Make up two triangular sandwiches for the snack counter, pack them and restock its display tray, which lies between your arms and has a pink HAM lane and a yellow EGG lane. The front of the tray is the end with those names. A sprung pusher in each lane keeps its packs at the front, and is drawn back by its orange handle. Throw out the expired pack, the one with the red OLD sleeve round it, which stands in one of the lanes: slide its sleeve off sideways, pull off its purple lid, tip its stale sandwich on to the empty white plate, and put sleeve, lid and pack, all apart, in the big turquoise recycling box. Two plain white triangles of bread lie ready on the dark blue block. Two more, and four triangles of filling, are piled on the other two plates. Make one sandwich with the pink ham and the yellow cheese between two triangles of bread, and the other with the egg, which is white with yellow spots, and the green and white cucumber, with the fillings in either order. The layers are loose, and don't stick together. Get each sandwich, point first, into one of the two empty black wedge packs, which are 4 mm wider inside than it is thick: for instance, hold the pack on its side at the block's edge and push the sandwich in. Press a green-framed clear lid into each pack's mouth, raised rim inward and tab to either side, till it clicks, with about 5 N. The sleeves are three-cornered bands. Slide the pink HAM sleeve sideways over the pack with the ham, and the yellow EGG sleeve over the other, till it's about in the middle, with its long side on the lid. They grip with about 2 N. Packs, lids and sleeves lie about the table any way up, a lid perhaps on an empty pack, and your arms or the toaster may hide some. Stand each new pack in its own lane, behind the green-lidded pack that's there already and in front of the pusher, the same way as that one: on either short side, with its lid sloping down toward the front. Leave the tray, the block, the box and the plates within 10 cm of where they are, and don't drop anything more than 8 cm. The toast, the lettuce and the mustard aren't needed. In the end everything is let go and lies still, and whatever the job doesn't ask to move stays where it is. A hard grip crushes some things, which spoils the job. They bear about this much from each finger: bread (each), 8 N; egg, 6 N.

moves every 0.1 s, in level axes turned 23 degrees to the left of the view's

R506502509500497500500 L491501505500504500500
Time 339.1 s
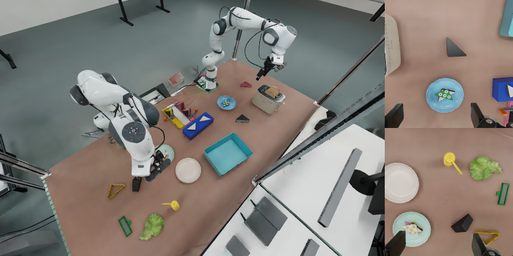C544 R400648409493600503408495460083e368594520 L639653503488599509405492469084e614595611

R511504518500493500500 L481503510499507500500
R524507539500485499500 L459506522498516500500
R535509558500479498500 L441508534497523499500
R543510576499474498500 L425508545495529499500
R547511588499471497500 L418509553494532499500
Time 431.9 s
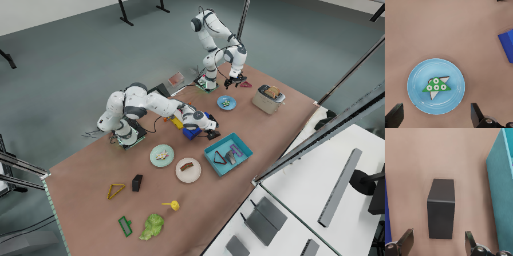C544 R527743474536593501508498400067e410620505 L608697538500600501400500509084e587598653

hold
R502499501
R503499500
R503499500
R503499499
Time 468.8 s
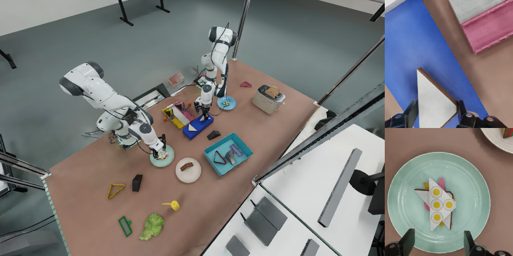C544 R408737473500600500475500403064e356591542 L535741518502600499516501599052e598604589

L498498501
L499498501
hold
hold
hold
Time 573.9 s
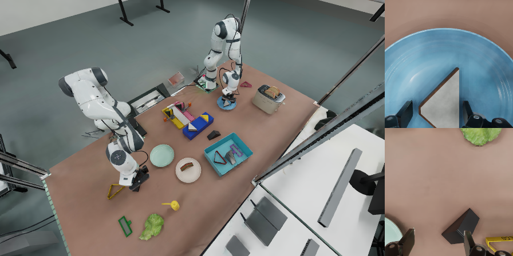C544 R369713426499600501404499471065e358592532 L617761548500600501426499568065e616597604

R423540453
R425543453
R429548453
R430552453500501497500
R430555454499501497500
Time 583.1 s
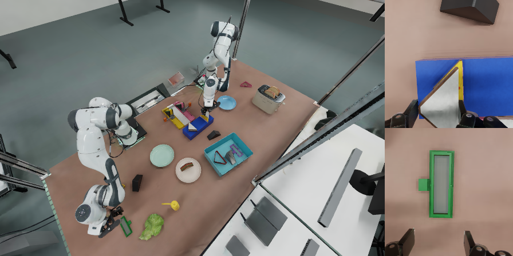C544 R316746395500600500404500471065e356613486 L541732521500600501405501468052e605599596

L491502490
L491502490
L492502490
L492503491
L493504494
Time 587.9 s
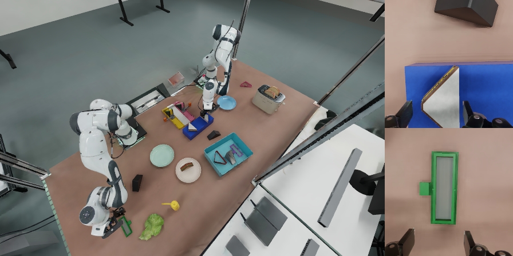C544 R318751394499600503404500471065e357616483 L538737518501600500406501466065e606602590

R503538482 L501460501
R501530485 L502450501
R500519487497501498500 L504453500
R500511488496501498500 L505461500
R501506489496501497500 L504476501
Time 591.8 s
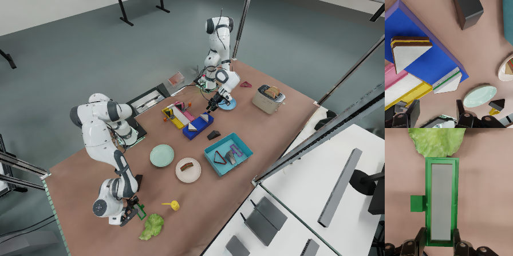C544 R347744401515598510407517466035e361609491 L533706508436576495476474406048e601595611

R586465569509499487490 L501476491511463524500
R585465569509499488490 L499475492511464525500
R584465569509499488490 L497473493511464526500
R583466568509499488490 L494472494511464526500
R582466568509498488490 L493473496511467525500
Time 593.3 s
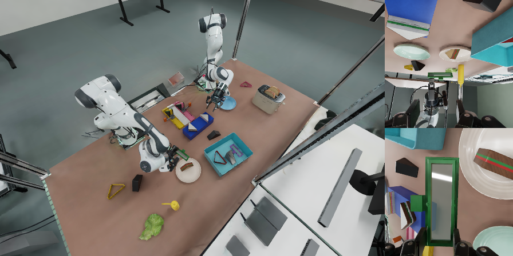C544 R448721458558571541435570471035e372596516 L533692498425538446560508421048e592594625

R571470565509497490490 L496493505
R571470564509497490490 L498497504
R571471563509496490490 L500500503
R571472561509496490490 L500502502
R572474558509496490490 L500502500
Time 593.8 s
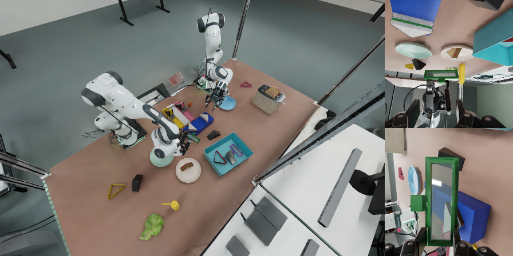C544 R478712479567556549448582477035e378597518 L532690500425539447561509421048e591594628

R575476554509496489490
R577478552509495489490
R573482546508495489490
R568486542507495490490
R551490530505496493490
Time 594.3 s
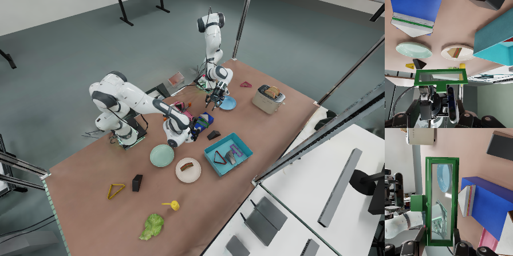C544 R505704496572540557461591484035e385599516 L532690500425538447560509421048e591594628

R535493521503497496490
R519495512501498498490
R508495507
R502495506
R500495506 L500501498
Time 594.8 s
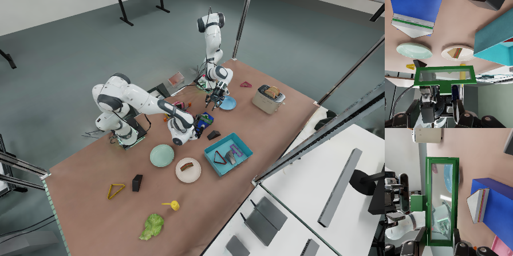C544 R512704499572537559464592486035e389602513 L532690500424539447560509421048e591594628

R499495506 L500501498
R499496506
R499496506
R498497505
R497497503 L499499499
R497497501 L499498499
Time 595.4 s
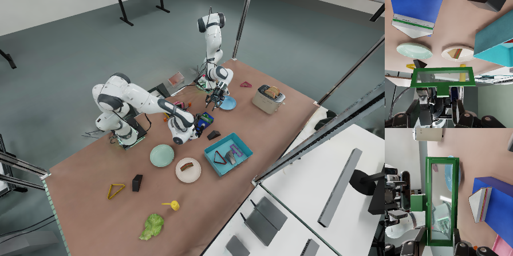C544 R513703500572537559465592485035e389602514 L532691500424538447560510421048e591594627

R496498500 L499498499
R496499501
R496501501
R496502501
R496502501
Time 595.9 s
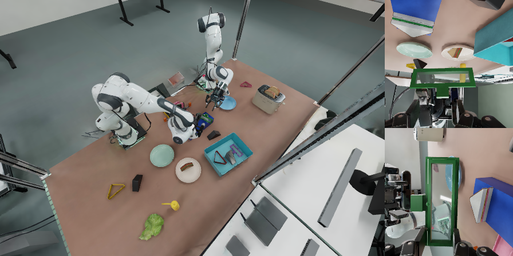C544 R513702500572537559465592485036e389601514 L532690499424538447560509421048e591594627

R496502501
R497501500
R498500500
hold
hold
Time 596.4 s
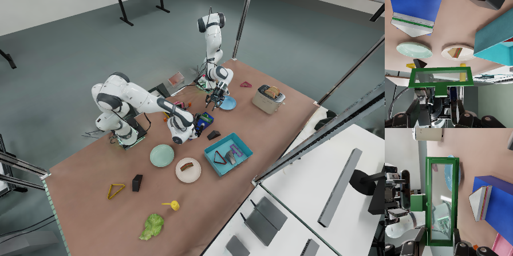C544 R512702501572537559464592485036e388601515 L532690499424538447560509420048e591594626

hold
hold
R499501499
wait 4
L495503497
L491506493501499500500
L482510486
L475513479
L473513476501498502500
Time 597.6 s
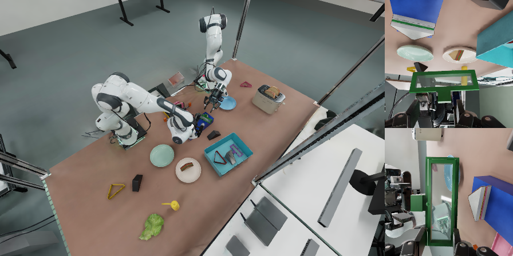C544 R512703501571537559464592485036e388601515 L527693498425541448559508420048e593594622

L475512475502497503500
L483510479502497504500
L490507484501497504500
L495504490501497503500
L497502494501497502500
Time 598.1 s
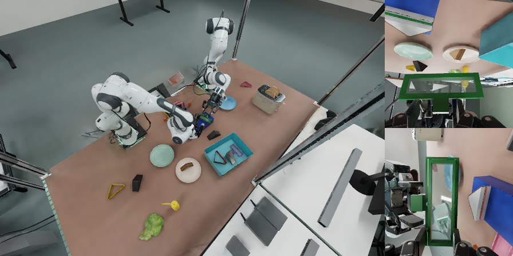C544 R512703500571537559464592485036e388601515 L522696493424539449559511420048e601595609

L499500496
L499499497
L500499498
hold
L499500500500499500460
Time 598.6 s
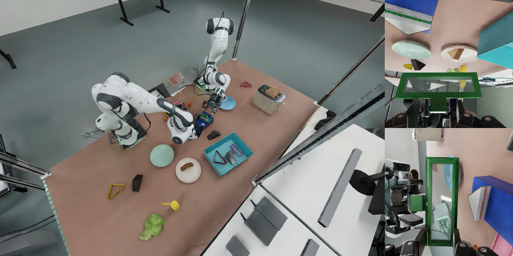C544 R512703500571537559464592485036e388601515 L522696492425539447561512422048e601595608

L499500500500500500460
L499500500500500500460
L499500500500500500469
L500500500500500500478
L500500500500500500479
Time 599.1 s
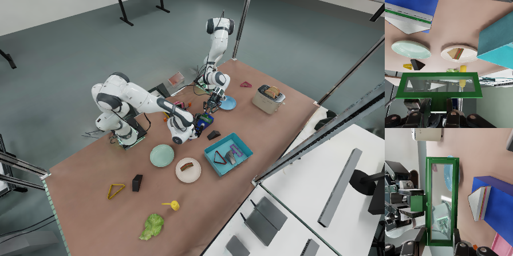C544 R512703500571538559464592485036e388601515 L522696492425539447561512422022e601595608

L500500500500500500479
hold
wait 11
R501500500501500500524
R501500500501500500524
R501500500501500500524
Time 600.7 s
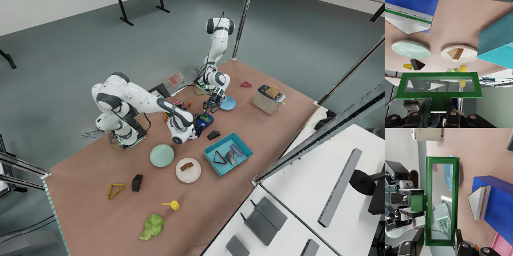C544 R512702501571537559464592485047e388601515 L521696492425539447561512422022e601595608

R501500500500500500518
R501501499500500500506
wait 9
R497499496
R493497493
R482491484
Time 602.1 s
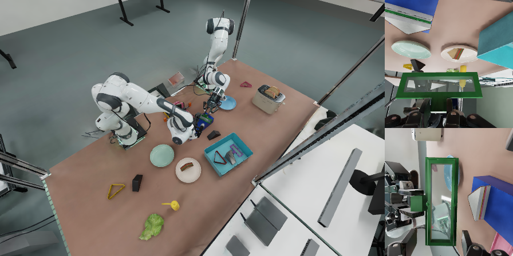C544 R511703500571537559464592485059e388601514 L521696492425539447561512422022e601595608

R472485477
R461478470
R453473465
R443477466499503503510
R435483470499505507510
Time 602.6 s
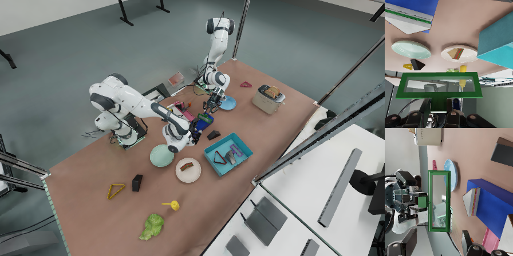C544 R500699488571537560464592486059e383600513 L521696492425539447561512422022e601595608

R423497477499509513510
R413508482499511517500
R406515486499514520500
R403519486499515522500
R403521485499516523500
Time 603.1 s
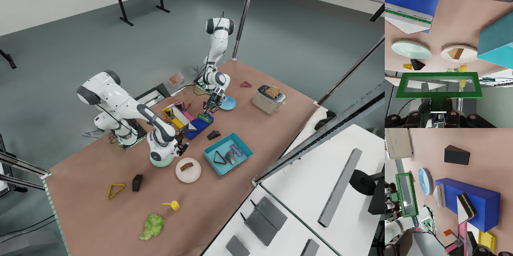C544 R468705475568553551442581493069e373595522 L521696492425539447561512422022e601595608

R404522484498517523500
R406522483498517523500
R407523483498517522500
R408523482498517522500
R409523482497517522500
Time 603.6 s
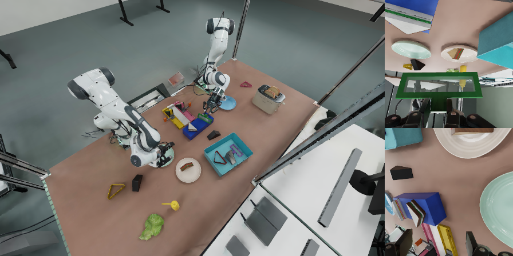C544 R434716465557572539420560507069e366592529 L521696492425539447561512422022e601595608

R409523482497516522500
R410522482497516522500
R411522482498516521500
R412522482498516521500
R412523481498516521500
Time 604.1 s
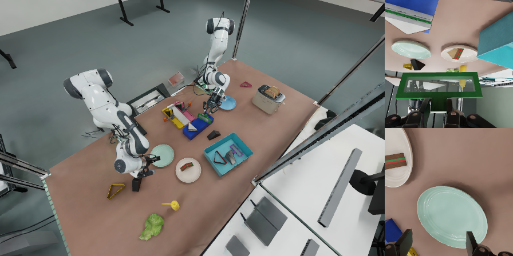C544 R402725456541586529409536521069e363592530 L521696492425539447561512422022e601595608

R413525480498516522500
R414527479498516522500
R414530479499516522500
R423529480500514519500
R432527481500512517500
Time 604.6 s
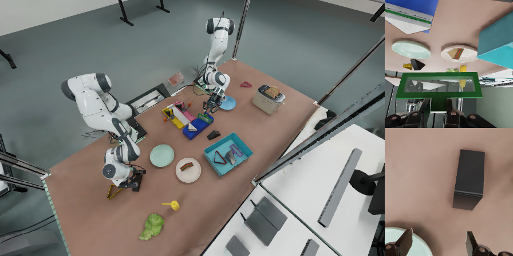C544 R366735447517596522409507540069e360593525 L521696492425539447561512422022e601595608

R453519484500509511500
R470513486499506508500
R485506491499503504500
R493502494
R497500497
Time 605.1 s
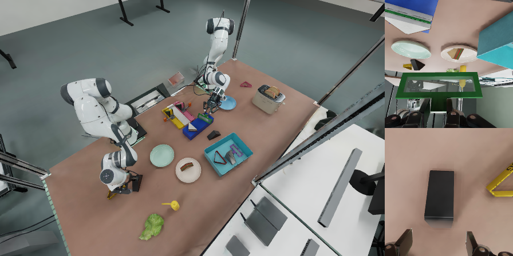C544 R356739444511597522411500546069e359594519 L522696492425539447561512422022e601595608

R498499498
R498499499
R498499499
R498499499
hold
hold
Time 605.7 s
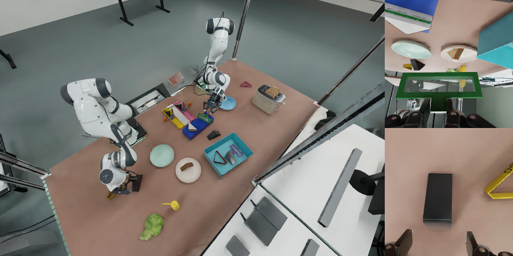C544 R355739443510597521411500546069e359594519 L522696492425539447561512422022e601595608

R502499501
R503499501
R502500501
hold
hold
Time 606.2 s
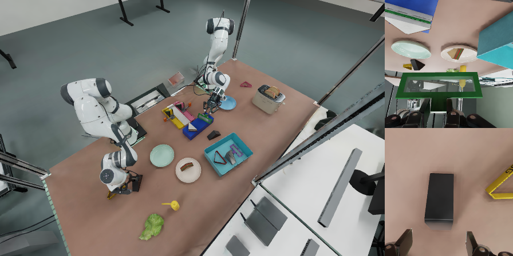C544 R356739443510597520411500546069e359595518 L522696492425539447561512422022e601595608

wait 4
R500505500
R500510497
R499522494
R499533491
R500541492
R501545494
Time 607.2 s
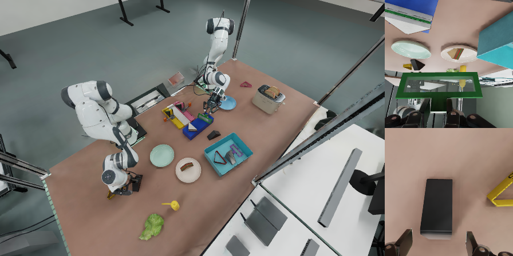C544 R355746442509598519411499546069e359596514 L522696492425539447561512422022e601595608

R503537495
R505528495
R505516494
R506508492501500497500
R506504492500500497500
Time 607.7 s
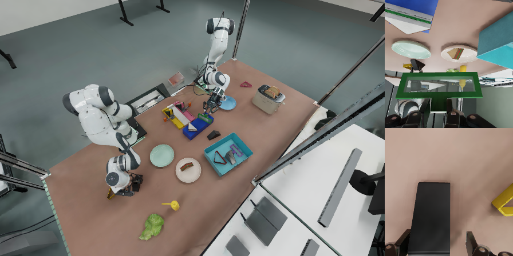C544 R354754443508598520411497546069e359599507 L522696492425539447561512422022e601595608

R506503492500500497500
R506503493500500497500
R506503493500500497500
R506503494501500497460
R505504495501500497460
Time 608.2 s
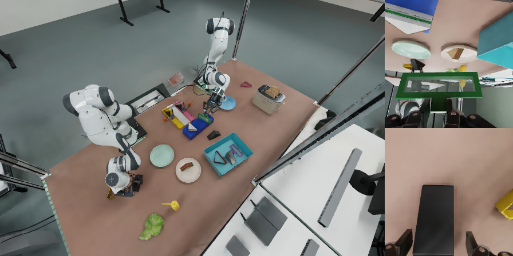C544 R355754441509598520411499546061e359599507 L522696492425539447561512422022e601595608

R503503498501500498460
R502502500501500499460
R500501502501500499460
R500501503501500500460
R500501503501500500460
